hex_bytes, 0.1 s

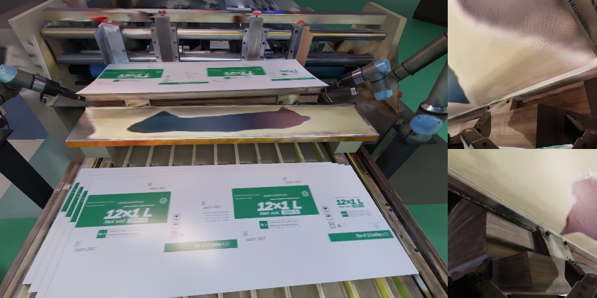R 616 682 1171, -62 67 40, -66 -17 -73, 88. L -757 682 1032, 58 67 46, -73 17 66, 87. Camera 821, 2 72 69, 100 -3 0

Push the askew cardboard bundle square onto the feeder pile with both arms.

7DC7DC8328008008000007D181483C80080080000A
